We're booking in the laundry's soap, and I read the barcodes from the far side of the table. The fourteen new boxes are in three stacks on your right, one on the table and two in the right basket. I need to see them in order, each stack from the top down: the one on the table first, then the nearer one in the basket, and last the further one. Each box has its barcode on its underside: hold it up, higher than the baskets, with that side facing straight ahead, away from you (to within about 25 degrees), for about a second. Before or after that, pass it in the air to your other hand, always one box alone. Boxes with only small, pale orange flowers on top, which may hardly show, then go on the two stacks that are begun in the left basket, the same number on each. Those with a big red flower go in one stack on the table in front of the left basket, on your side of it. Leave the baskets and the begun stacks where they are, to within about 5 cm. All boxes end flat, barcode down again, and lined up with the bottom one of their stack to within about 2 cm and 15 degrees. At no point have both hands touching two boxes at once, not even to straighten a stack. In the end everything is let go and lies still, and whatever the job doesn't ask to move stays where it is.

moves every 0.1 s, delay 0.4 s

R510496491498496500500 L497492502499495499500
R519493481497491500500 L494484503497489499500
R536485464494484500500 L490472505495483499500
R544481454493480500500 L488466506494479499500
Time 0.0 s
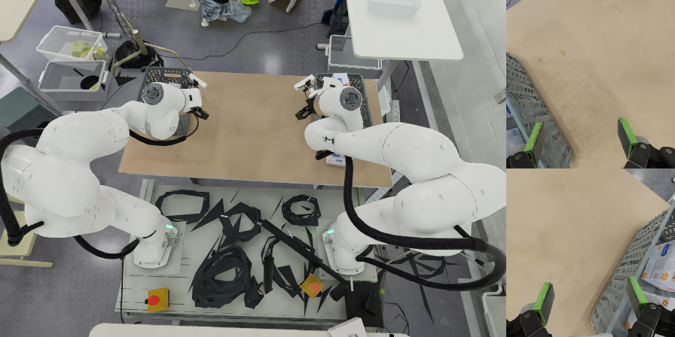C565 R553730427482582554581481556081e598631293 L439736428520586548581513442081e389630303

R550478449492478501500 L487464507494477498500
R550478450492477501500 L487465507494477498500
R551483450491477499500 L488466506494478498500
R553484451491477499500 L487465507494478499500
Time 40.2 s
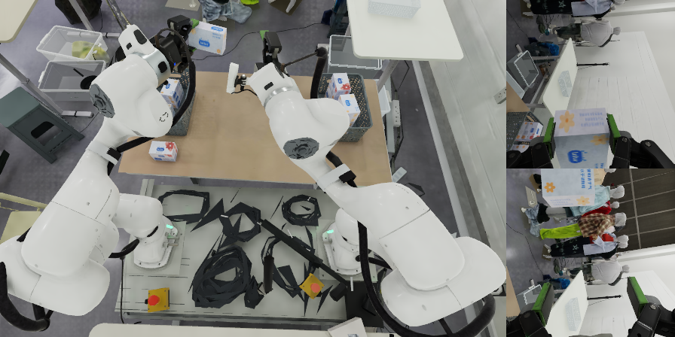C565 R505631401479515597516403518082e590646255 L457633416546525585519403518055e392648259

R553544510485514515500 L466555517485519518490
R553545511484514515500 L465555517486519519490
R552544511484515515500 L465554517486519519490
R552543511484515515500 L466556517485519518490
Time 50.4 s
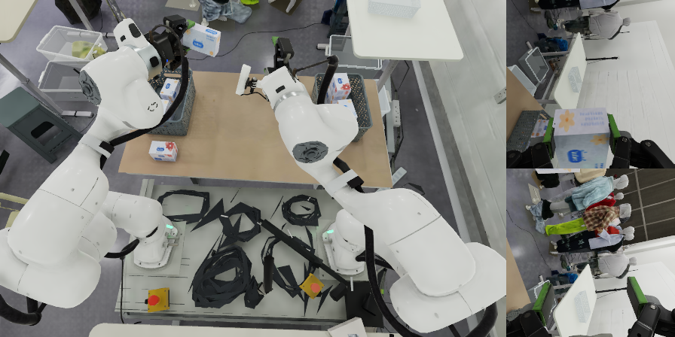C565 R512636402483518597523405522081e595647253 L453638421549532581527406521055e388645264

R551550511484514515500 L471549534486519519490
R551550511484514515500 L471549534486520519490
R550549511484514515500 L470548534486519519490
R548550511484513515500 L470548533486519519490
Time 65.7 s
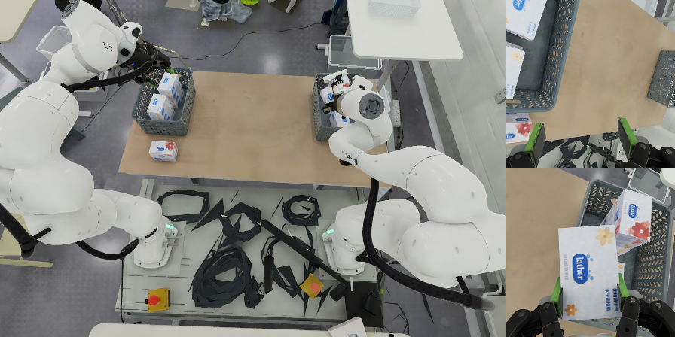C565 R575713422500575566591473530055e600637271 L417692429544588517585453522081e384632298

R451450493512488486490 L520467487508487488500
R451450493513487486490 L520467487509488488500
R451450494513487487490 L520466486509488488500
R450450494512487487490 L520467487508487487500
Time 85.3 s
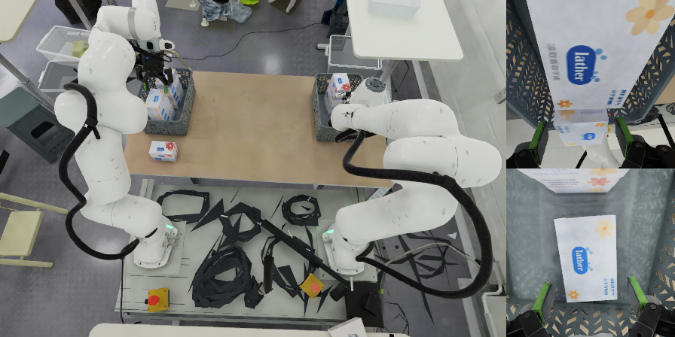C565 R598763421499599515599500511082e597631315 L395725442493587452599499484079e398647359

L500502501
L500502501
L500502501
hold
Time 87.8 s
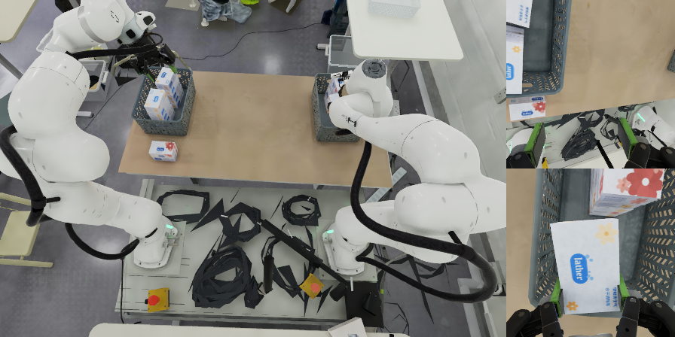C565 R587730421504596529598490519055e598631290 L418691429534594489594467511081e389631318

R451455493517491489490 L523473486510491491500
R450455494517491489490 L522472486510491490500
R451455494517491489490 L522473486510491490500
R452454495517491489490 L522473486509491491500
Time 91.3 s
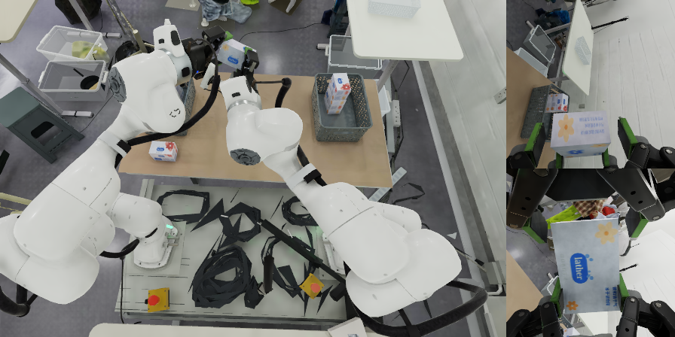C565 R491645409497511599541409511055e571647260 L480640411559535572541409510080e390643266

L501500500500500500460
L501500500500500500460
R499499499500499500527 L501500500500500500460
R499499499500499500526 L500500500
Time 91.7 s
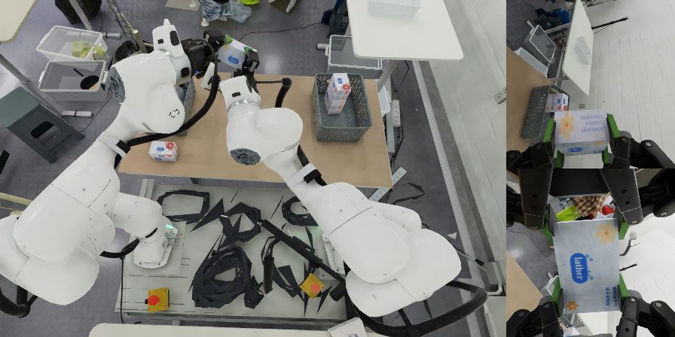C565 R491645409497511599541409511055e571647260 L479640411559535572541409510056e390643266

R509503491500499500527 L489495502
R521508484500501500520 L478491505
R542520483497503503511 L457494510496504504490
R554528487493504507500 L447502512492508507490
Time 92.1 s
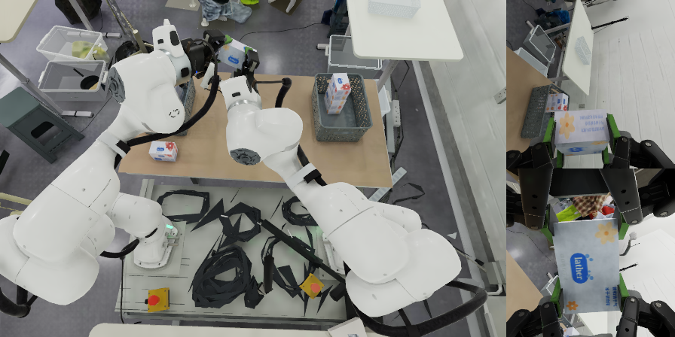C565 R491645409497510599541410511058e572647259 L479640410559535572541409510055e390643266

R561536508488507511500 L444521516485513512490
R557537522486509514500 L453535517482516515490
R554538534485511515500 L460543519481518517490
R552538534485510515500 L458539521482518516490
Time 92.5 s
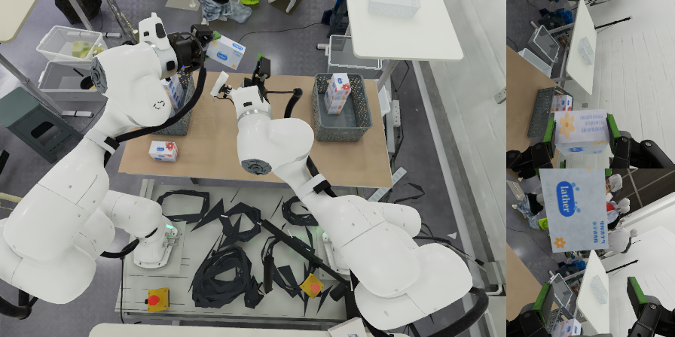C565 R501649403499512599544411511082e577650253 L468639414560540569545411513055e387643267

R552538531485509515500 L458539517481518516490
R552538531485509515500 L457539518481517517490
R551538531484509515500 L458539518481517517490
R551538531484509515500 L457539518481518517490
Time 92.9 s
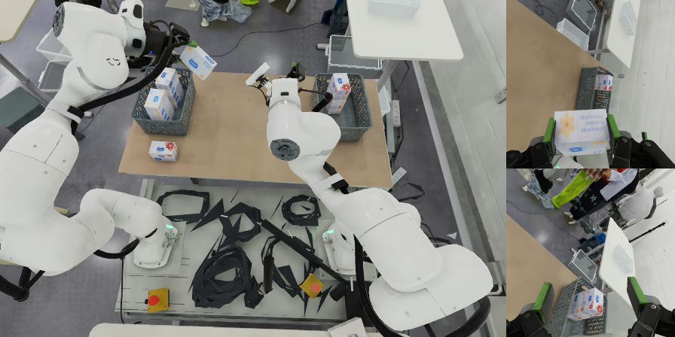C565 R523662410507529595561423518082e584648253 L450653420561564546564425520055e383638277

R551537531484509515500 L456539518481518516490
R551537531485509515500 L456538519481517516490
R550537531485509515500 L456538519481517516490
R550538531485509515500 L456538518481518517490
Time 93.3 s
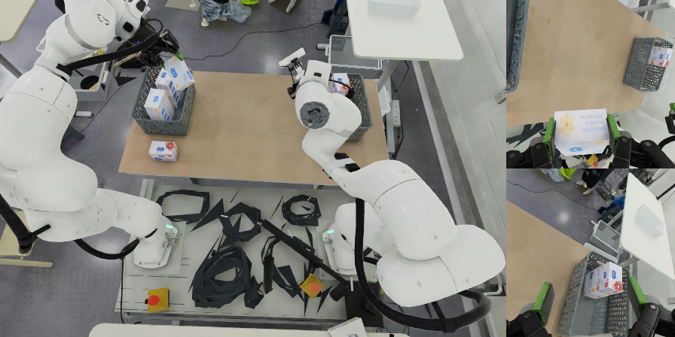C565 R548680425512553584582447522082e588640265 L430674427547588506587453518055e387631306

R549538531485509515500 L457542518482517516490
R549538531485509515500 L459545518482516515490
R543540528486507514500 L468544514487512511490
R538542524488506512500 L477541510491509508490
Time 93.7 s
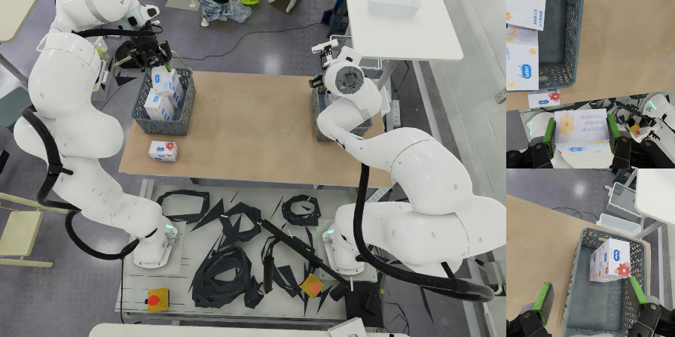C565 R570695437509572569594471517082e593633281 L411692435521593471598479504055e393635337

R523535515492504508500 L490528503496504503490
R511527508496502504500 L495519500
R500513501 L499513500
R501506499 L499512499
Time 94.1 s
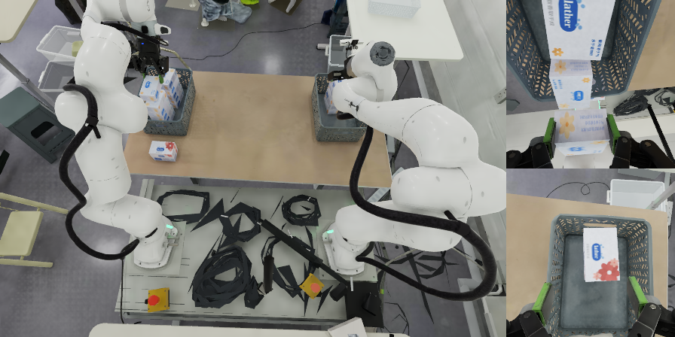C565 R590711448501585553600494507082e598630299 L397712441494586449599498486055e398648360

R501502500 L500506499
R500502499
R500503499 L500497499
R500503499 L500498499
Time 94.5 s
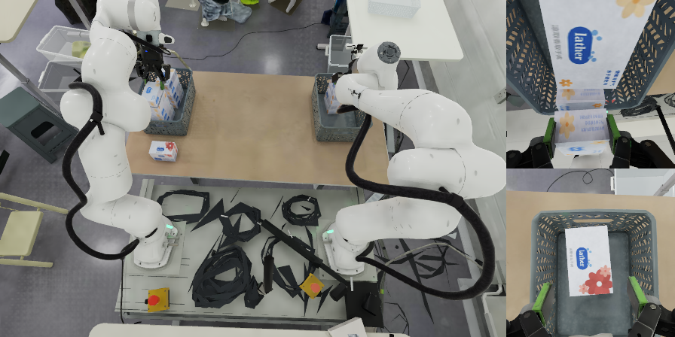C565 R594720452498587549600500504082e598630308 L395721442491584447599500484055e398650363

R500502500
hold
hold
hold
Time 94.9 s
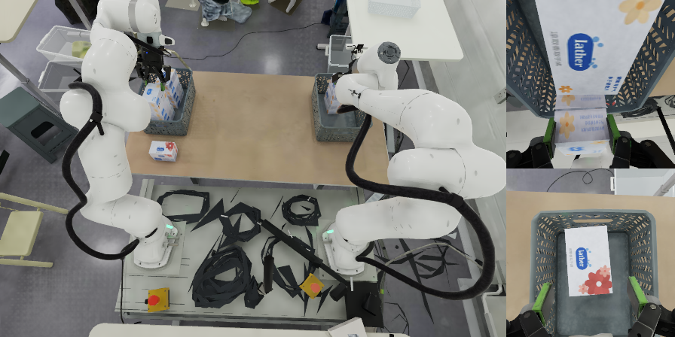C565 R594720451498587549600500504082e598630308 L395722442491584447599500484055e398650363

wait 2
R500508500 L500500500500500500526
R500515499 L500499500500500500526
R500521500 L500490500500500500526
R499521500 L500481500500500500521
R499518500 L500478500500500500513
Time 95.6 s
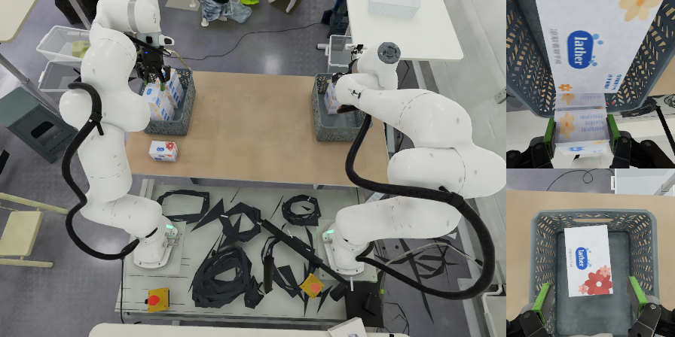C565 R594721451498588548600500505082e598630309 L395722442492584447599500484055e398649362

R499516499 L500482500500501500505
R500508499 L499493501
R500502500 L499498501
L499502501
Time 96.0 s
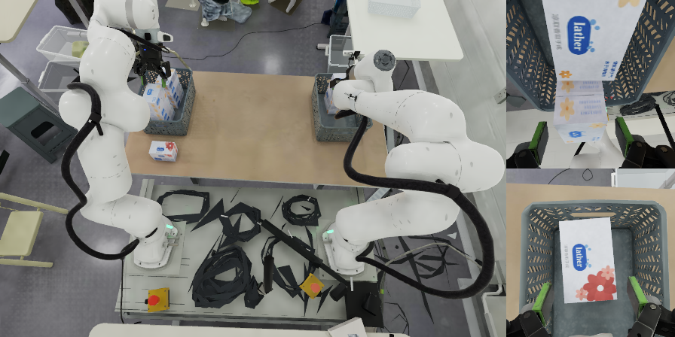C565 R594728451498588548600500504082e597630312 L395718442492584447599499484076e398649362

L500502501
hold
hold
hold
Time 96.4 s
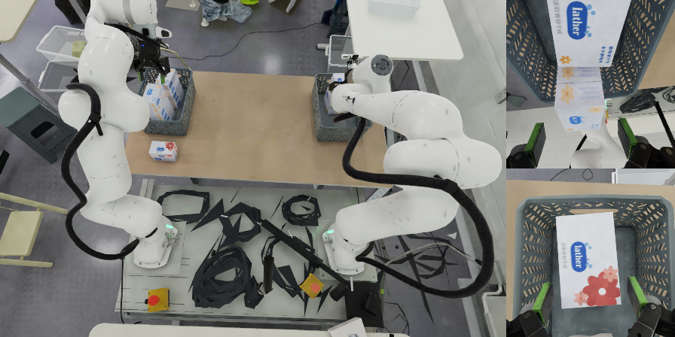C565 R594732451498588548600500505082e597631314 L395713441492585447599499483081e398649362

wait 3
R500500499500499500460 L505492497503495498500
R500499499500499500460 L511484494506491495500
R500499500500500500460 L518473487510487490500
R500499500500500500460 L520470484512485489500
R498486499500500499460 L523471483513484488500
R496474499501499498460 L523472484512485488500
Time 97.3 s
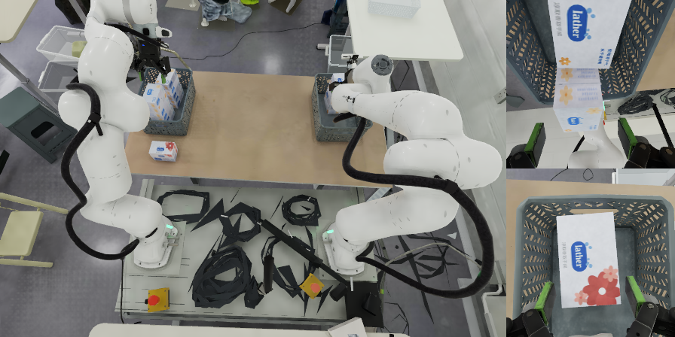C565 R594732451498588548600500505079e597631313 L396713442493585448599499485081e398649362

R484453493505495495460 L523472485512484488500
R474445488507492491460 L522472485512484489500
R460446481510489488490 L523472484512484489500
R456451480512487485490 L524472484512484488500
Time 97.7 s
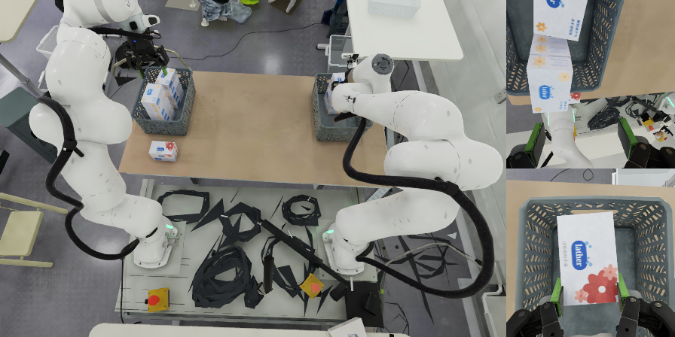C565 R594728451498587549600499506055e597630311 L405699436518592466598483507081e393637342

R453456479514486485490 L524471486512484488500
R453456479514486485490 L523471485512484489500
R452454479514486484490 L523471485512485489500
R452454480514486484490 L523472485512485488500
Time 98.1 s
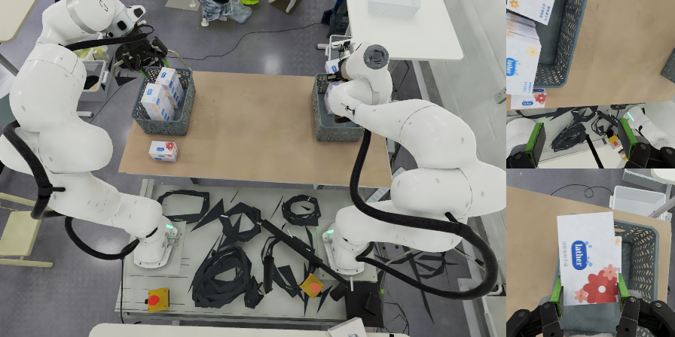C565 R580707446502581558597484519055e597630296 L414686431539592489590465524081e389631320

R452455480514486484490 L521472486512484488500
R452455480514486485490 L521471486512484489500
R451453480514485485490 L522471485512484489500
R450454480514485485490 L522472485512484488500
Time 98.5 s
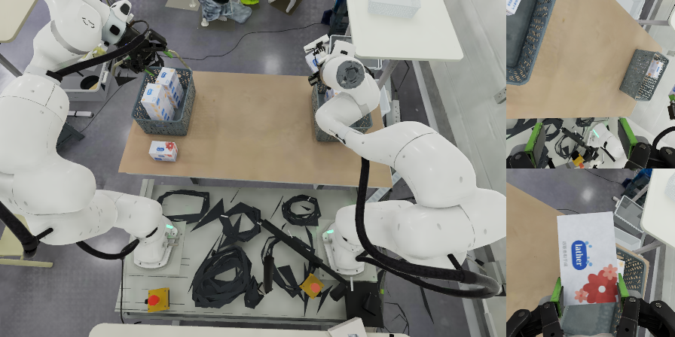C565 R559688437504567574584457534055e594633281 L423672426553584515576446535081e385632297

R450454481514485485490 L521472486512484488500
R450454481514485484490 L521471486512484489500
R450453480514485484490 L520471486512484489500
R450453479514485485490 L520471486512484489500
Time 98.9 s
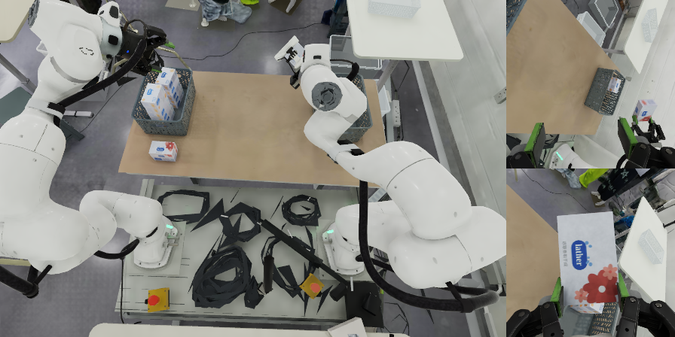C565 R538669429500550587563433539055e592637271 L432659420559569541557428539081e384638277

R449454479514485485490 L520471486512484488500
R449455480514485485490 L520471487512484488500
R451457482513486485490 L519471488512484489500
R453459484512487486490 L519472487511484489500
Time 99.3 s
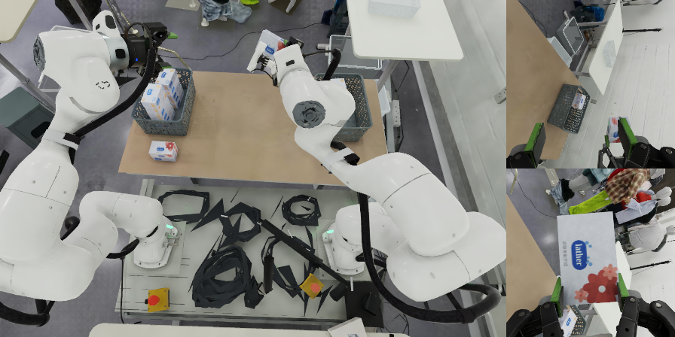C565 R520652421490535593539415536055e591638267 L440647415558553562538415537081e386646262

R466469489508490490490 L524475491510485490500
R476479493505493494490 L529479495509487491500
R490492498502497497490 L532487503506492494500e532503504
R496496499 L531491506503495497500
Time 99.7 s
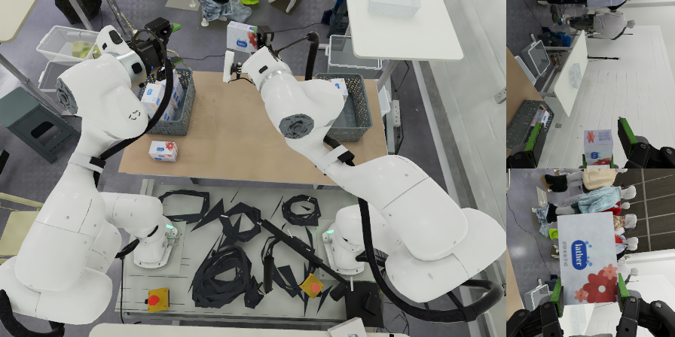C565 R496631411474518595509403521055e590638268 L449632409547528584513404525081e395656251

L528497509
L527499510
L523501510
L520500508
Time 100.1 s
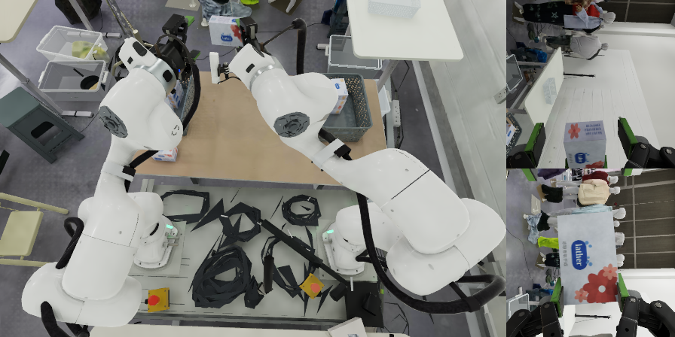C565 R488624409468515594500401515055e590636272 L462625407536514592500401515081e408660249

L510499505
L503499502
L497499500
hold
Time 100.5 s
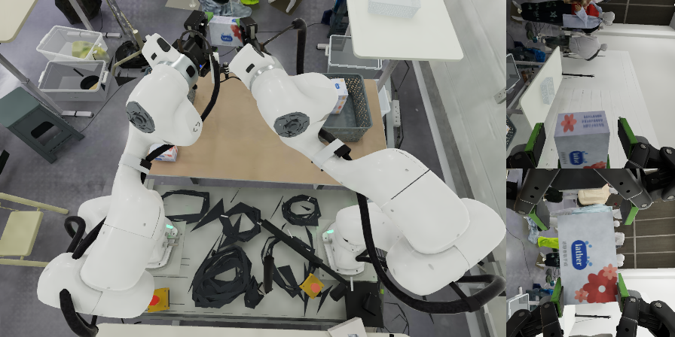C565 R488624409468515594500401515055e590636272 L473624411535514593500401515081e415658253

hold
hold
hold
hold
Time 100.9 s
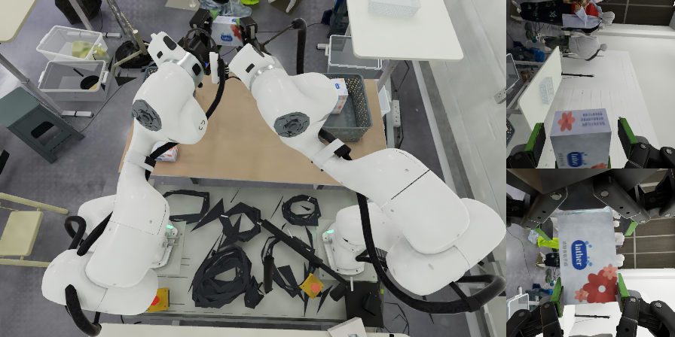C565 R488623409468515594499401515055e590636272 L475624412534514593500401515081e417658255

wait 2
L500500499500500500460
L500500498500500500460
L500500499500500500460
L500501500500500500460
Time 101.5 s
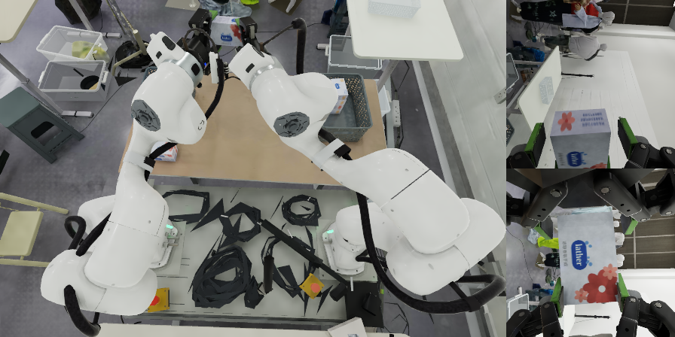C565 R488623409468515594499401515055e590636272 L475624412534514593499401515081e417658254

L500500500500500500460
L499500501500500500460
L500500500500500500460
R499500499500500500527 L500500500500500500460
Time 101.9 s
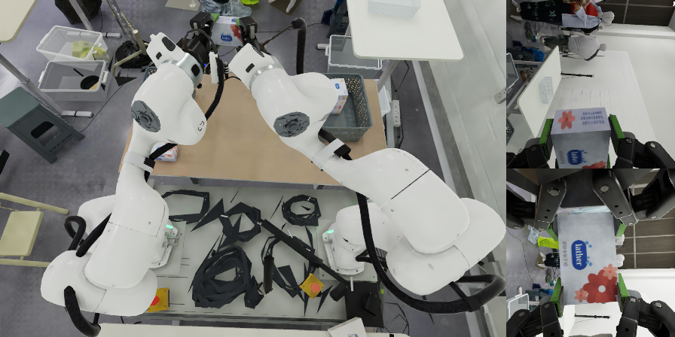C565 R488623409468515594499401515055e590636272 L475624411534513593499401515059e417658254

R499500499500500500527
R510499493500500500527 L487501502
R522499487500500500520 L474501504
R544506483498503502512 L456513503495500500490
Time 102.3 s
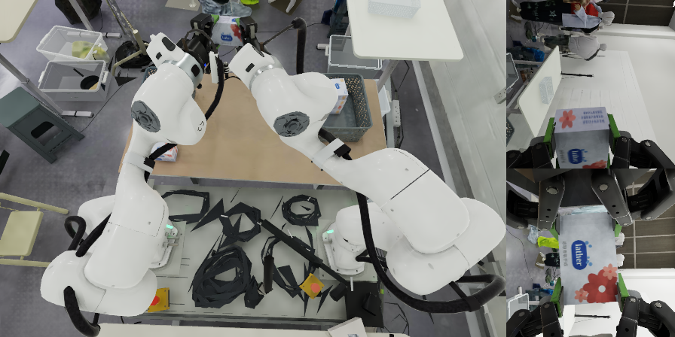C565 R488623409468515594499401515055e590636272 L475624411534513593499401515055e416658254

R555513482496505504500 L450525500491501501490
R557530499491510509500 L450543493485500503490
R551542514488512514500 L459553486481500503490
R545550526486515515500 L464559483478499503490
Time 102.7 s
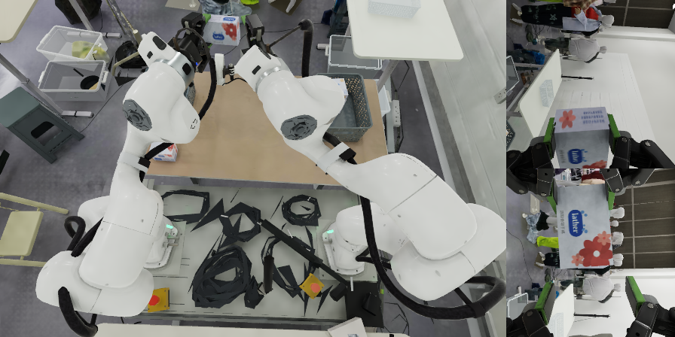C565 R494623406468514594500401515080e594638268 L467625413534515593499401516055e414658253

R545546527487515515500 L462557485478498503490
R544546524487515515500 L461557487478499504490
R544547524487515515500 L463557486479499504490
R544548525487515515500 L463557486479499503490
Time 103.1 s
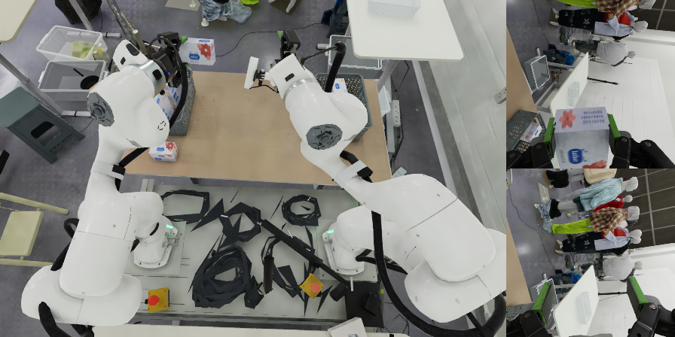C565 R515636407480523595519406527081e601643259 L448645410533537587502408538055e407661248

R543547525486514515500 L462557486479499503490
R543547525486514515500 L462556486478499504490
R544547525486515515500 L462556488478499504490
R543546525487515515500 L463556488479499504490e499477519
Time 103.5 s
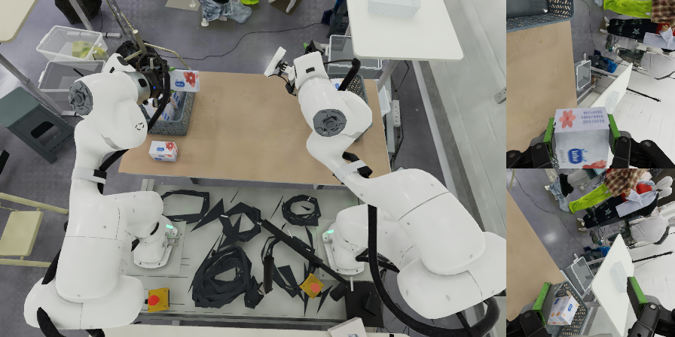C565 R534655417494538592546419537081e598642260 L433670405529564571506425566055e407663246

R542546525487515515500 L462556488479499503490e498475523
R543547526487514515500 L463556487479500503490
R542547526487514515500 L462555488479500503490
R542546526487514516500 L464557489480499503490
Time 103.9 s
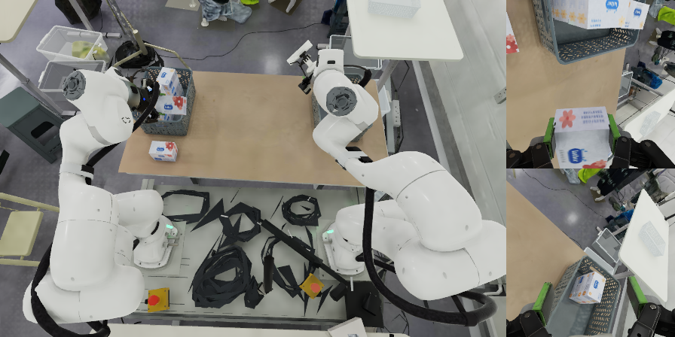C565 R550673426502553584568438538081e596639266 L419691400525583550507447584055e408660250

R541545525487514516500 L467559489481499503490
R541546525487514515500 L475556493486500503490
R539547525487514515500 L481551497490500503490
R534548522488512513500 L491537499495500502490
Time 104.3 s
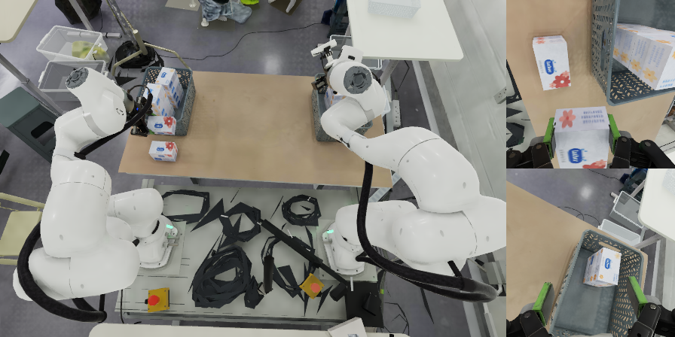C565 R570695437505571570589465529081e596633281 L401719394520596519508479597055e408647263

R529546519490509511500 L496525500
R517535511494505507500 L500514501
R508525506498502504500 L501513500
R501511500 L501508501
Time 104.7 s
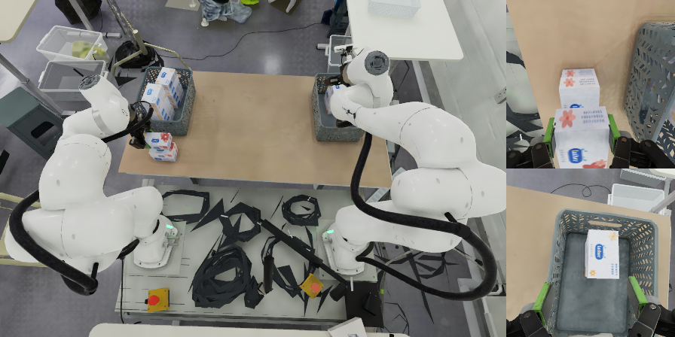C565 R588715447502583555599490512081e597630299 L392742390516599500508499600055e406638279

R501504499 L500503502
hold
hold
hold
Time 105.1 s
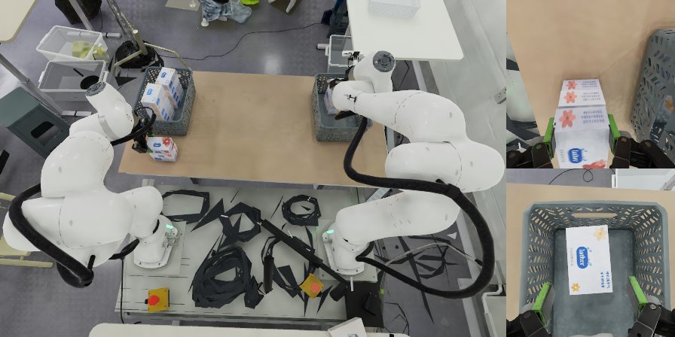C565 R594728451498587549600500505081e597630312 L391748390516599499508500600055e405636283

hold
hold
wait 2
R500508499 L501499500500500500527
R500515500 L500499500500500500527
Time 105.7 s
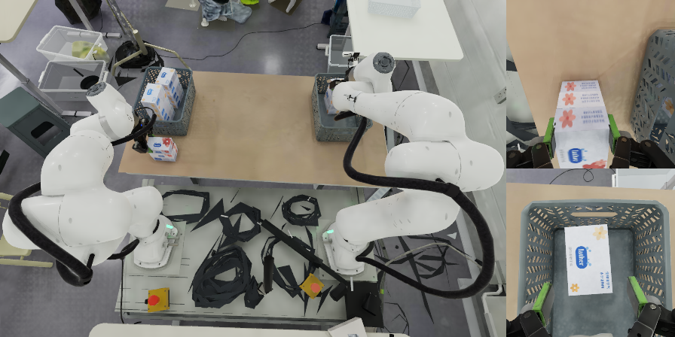C565 R594729451497587549600500505081e597630312 L391749390516599499508500600055e405636284

R499521502 L500490500500500500527
R499522503 L500482499500500500522
R499519502 L500478498500500500514
R500516502 L498481497499500500506
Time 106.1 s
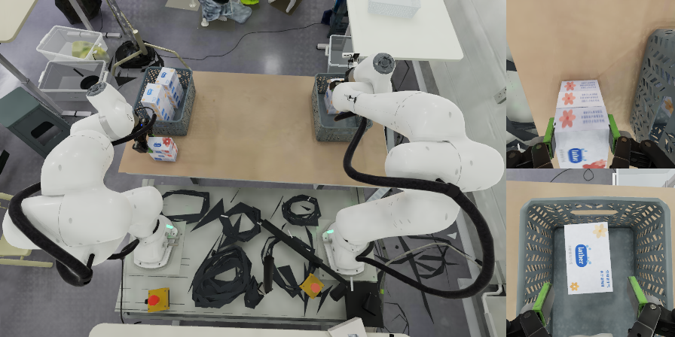C565 R594731451497588548600500505081e597630313 L391749391516599499508499600058e405636284

R500508502 L498491499
R500503502 L498497500
L499502499
L499502499
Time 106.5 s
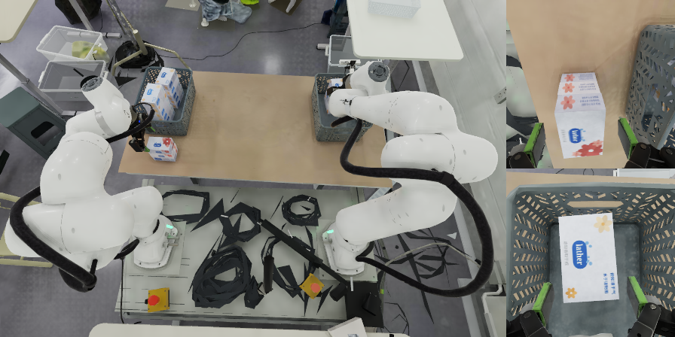C565 R594738451497587548600500505081e597631317 L392743391516599500508499600082e406637281

hold
hold
hold
hold
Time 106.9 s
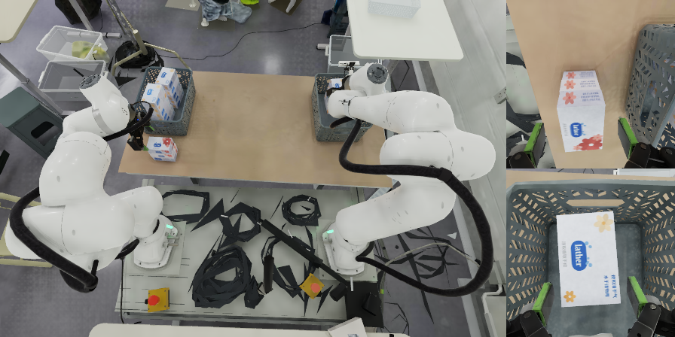C565 R594740451497587549600500505081e596631318 L392740391516599499508500600082e406637280

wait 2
R500500500500500500460 L506489502504500499500
R500500500500500500460 L512477503508500499500
R500500500500500500460 L520464503512500498500
R500499500500500500460 L522462501513500498500
R498487499500500499460 L523463503513501497500
R497476498500499499460 L522463503513501497500
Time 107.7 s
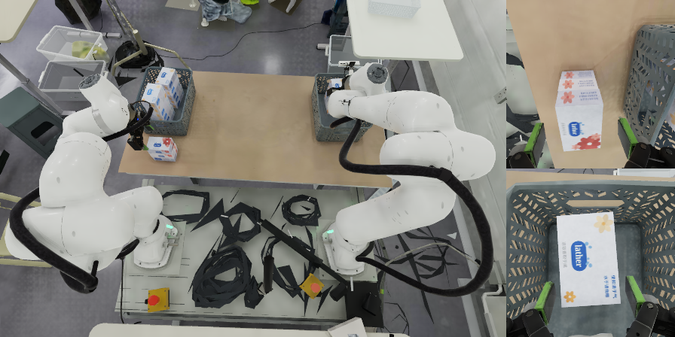C565 R594740451497587549600500505074e596631318 L393738392517599502508496600082e407639278

R487455493503496495460 L522463503513501497500
R479446489506493492460 L522462503513500498500
R465446483509491489490 L522463503513500498500
R461452480511489487490 L522462505513501498500
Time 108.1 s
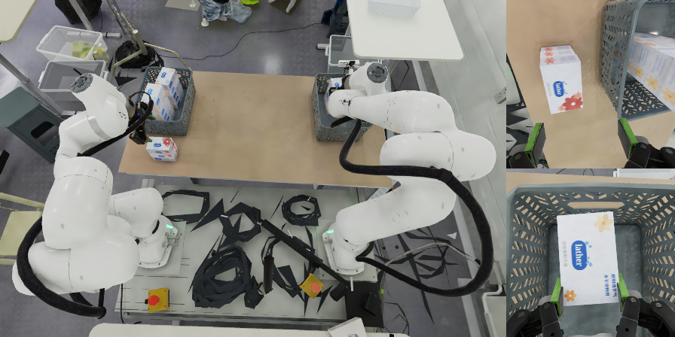C565 R593737451498587549600500506055e596631316 L401722394519596521508477597082e408648262

R458455479512488486490 L522462504513501498500
R457454479513487486490 L523462504513500498500
R458454479513487486490 L523463504513500498500
R457455480513487485490 L522463504513501498500
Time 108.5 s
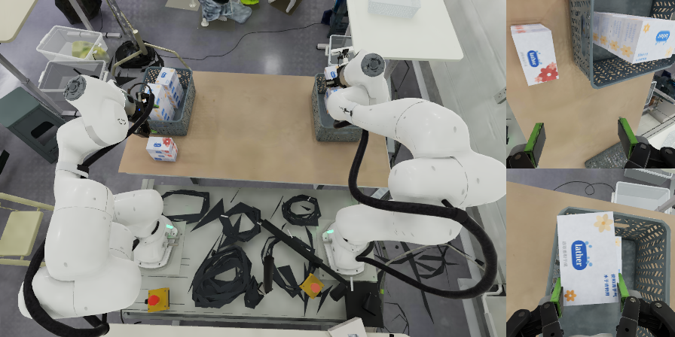C565 R582716447501582557597486518055e597630301 L410706395523589539508459591082e407657251

R457455480513488485490 L522462505513501498500
R457454481513488486490 L522462504513501498500
R457454481513488485490 L522462504513500498500
R457454481512487485490 L522463504513500498500
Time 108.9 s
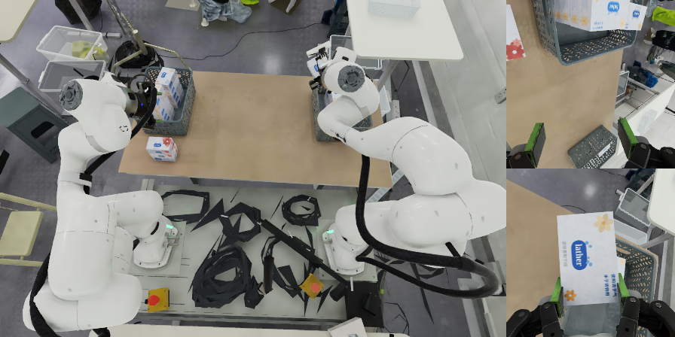C565 R565699440503571570589465531055e595632286 L417692397525581553507444582082e406664246

R456454480512487485490 L523462504513501498500
R457453480513487486490 L523463504513501498500
R457454481513487486490 L522462504513501498500
R456455481513487486490 L522463504514501498500
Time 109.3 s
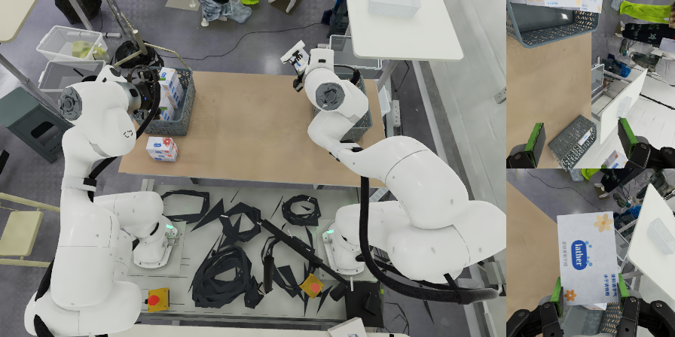C565 R543678431501554584569438539055e592635274 L427674400528567569506427568082e405669242

R455454482513487486490 L522462504513501498500
R455454481513487485490 L522463505513501498500
R455453481513487485490 L523462506513501498500
R455453481513487486490 L522462506513501498500
